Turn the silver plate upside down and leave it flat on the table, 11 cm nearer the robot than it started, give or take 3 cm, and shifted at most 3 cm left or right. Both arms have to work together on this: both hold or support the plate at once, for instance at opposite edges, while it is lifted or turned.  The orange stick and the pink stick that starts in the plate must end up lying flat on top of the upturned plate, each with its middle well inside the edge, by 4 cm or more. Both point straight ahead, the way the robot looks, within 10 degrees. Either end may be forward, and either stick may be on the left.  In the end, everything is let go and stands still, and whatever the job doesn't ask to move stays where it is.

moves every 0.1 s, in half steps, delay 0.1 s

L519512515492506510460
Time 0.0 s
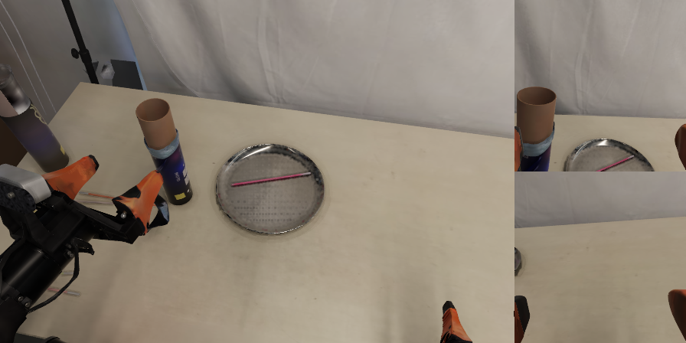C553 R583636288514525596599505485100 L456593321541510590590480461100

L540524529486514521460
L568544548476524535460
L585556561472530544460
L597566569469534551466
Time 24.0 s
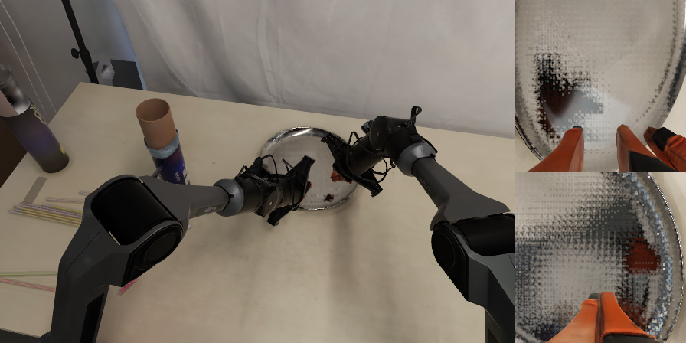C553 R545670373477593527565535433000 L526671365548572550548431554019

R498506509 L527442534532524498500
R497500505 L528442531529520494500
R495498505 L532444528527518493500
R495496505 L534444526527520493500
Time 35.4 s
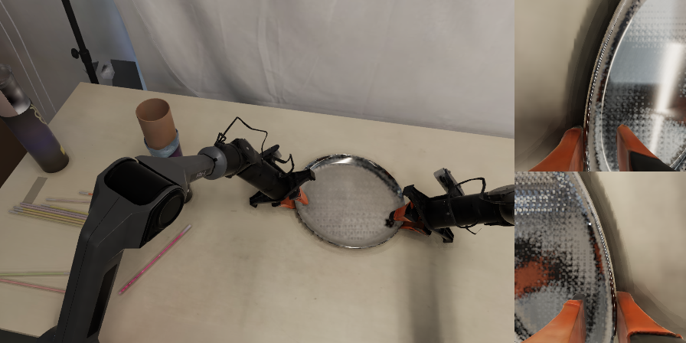C553 R577679349442576529568564465020 L525679361563578503578437505019

R502514489496498499492 L493512497498502498493
R500514490496498499484 L495510497498500500484
R498510492496498499488 L499508496498500500487
R497508493498498498493 L501506496498500500494
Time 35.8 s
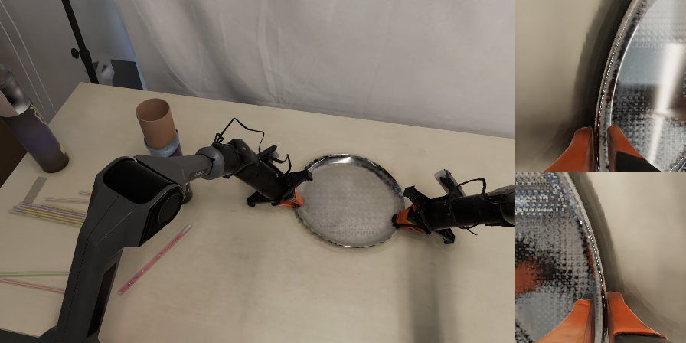C553 R578680349443577528568564464008 L524680362563578503578437505006

R497510493496498501493 L501506496498500500494
R497510493496498501493 L501506496498500500494
R497508493 L501506496
R497508493 L501506496
R499508494 L501504496
R499506494 L501504496
R497506494 L501504496
R497506494 L500504498
R499506494 L500504498
R499506494 L500504498
R497504494 L500504498
R497504496 L500504498
R499504496 L500504498
R499504496 L500504498
R497504496
R499504496
R499504496
R499502496
R510480510510502500493 L513482516507502493494
R521458524519504502493 L525460534516504487494
R530434537529506503493 L538436550524508479494
R535410546537508503493 L547412564532508476494
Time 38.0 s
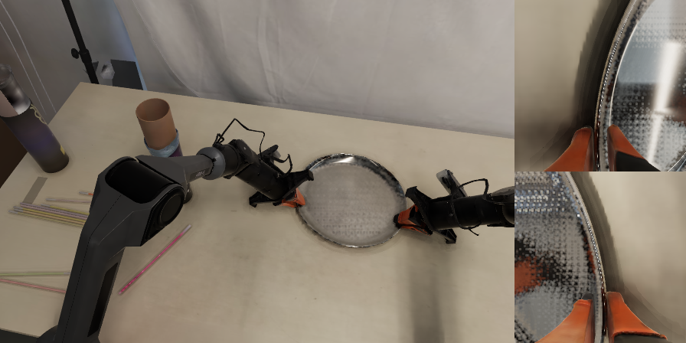C553 R580680349442576529568565465008 L525680362565576503576435503006

R538388558547508501493 L549392574537510472495
R539372564553508500494 L550378578541510470495
R537364564555508498494 L547372574543510469496
R534358563557504497494 L544370571543508469496
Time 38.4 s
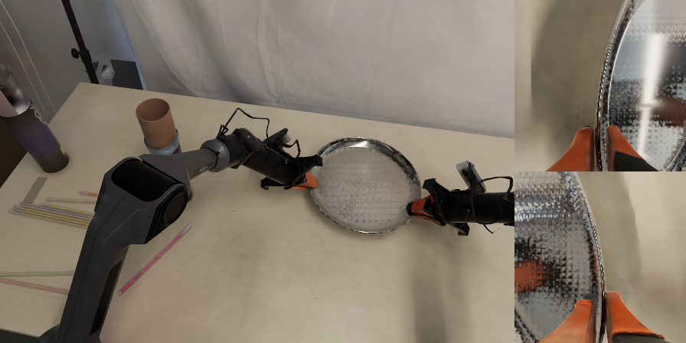C553 R586671354443570543566570472007 L533671371573567510568428488005

R532352561558502495494 L541368565543508469496
R532350559562500492494 L541360563545510469496
R531346555565498488495 L540354560547512469496
R528342552564498486495 L537352556549512468496
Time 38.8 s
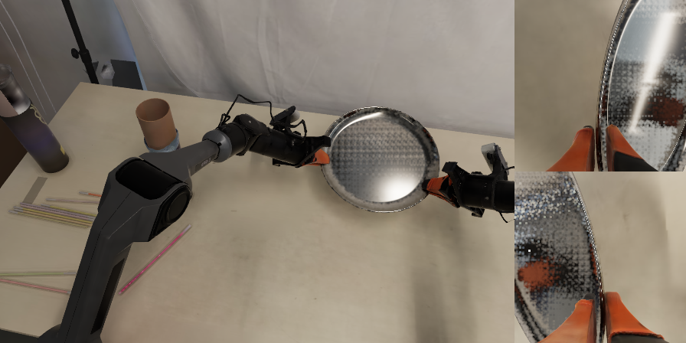C553 R592658361446560559565574484006 L539659380581555518558424471005

R526340548566498481495 L535350552551510470496
R523336544567498477495 L531348547551510470496
R518334541566498475495 L527346546553510469496
R514332540566500473495 L523346544553510469496
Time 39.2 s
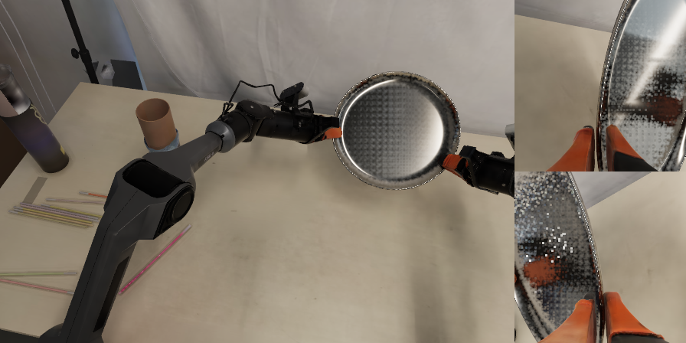C553 R597644367451548572570571501006 L545645388588541525548427451005

R507340535562500472495 L515356538547510471496
R499348529558500473495 L508366531544510473496
R492368522548498476495 L501388518534508475496
R487384515541496478495 L496406509528506478496
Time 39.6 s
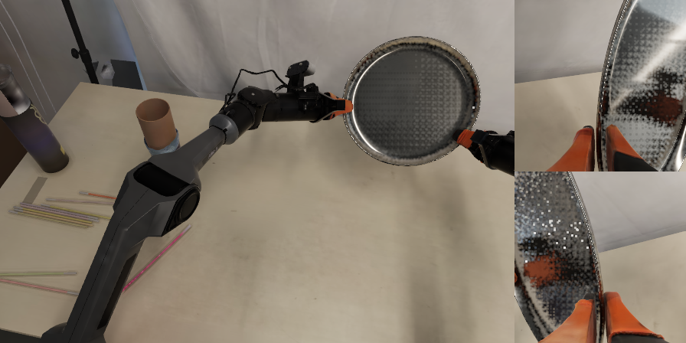C553 R600632372457536583578562513006 L549633395592525529538434435005

R486402511533496481495 L494422501519506482496
R485412507528496486495 L493428497514506487496
R485418505524496489495 L493432495512506489496
R486420503524496489495 L493434493510506490496
